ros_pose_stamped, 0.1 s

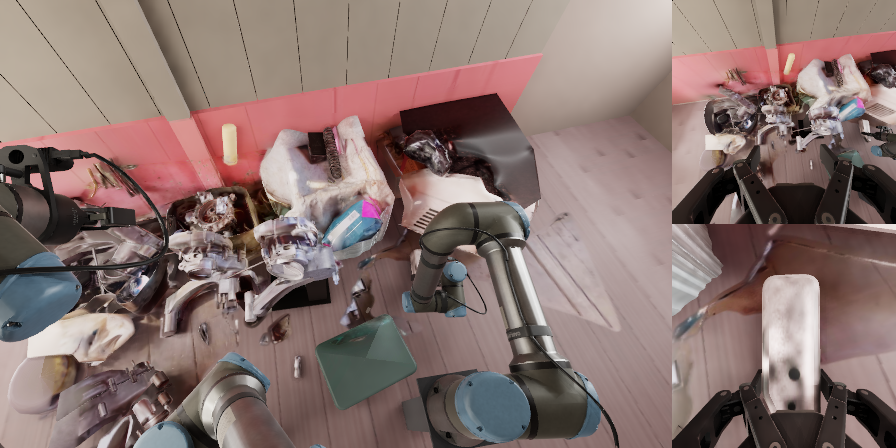R 491 -464 46, 30 7 -95, -19 -97 -13, 79. L 375 360 897, 49 0 -87, -1 -100 0, 87. Camera 15 -6 1387, 52 -7 -85, -14 -99 0
right_pose: {position: {x: 0.4909, y: -0.4643, z: 0.0464}, orientation: {x: -0.983, y: 0.102, z: -0.147, w: 0.050}}
right_gripper: {position: 0.0786}
left_pose: {position: {x: 0.3745, y: 0.3601, z: 0.8965}, orientation: {x: -0.967, y: 0.006, z: -0.254, w: 0.000}}
left_gripper: {position: 0.0873}

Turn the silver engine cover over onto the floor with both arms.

right_pose: {position: {x: 0.4885, y: -0.4643, z: 0.0914}, orientation: {x: -0.980, y: 0.079, z: -0.125, w: 0.131}}
right_gripper: {position: 0.0380}
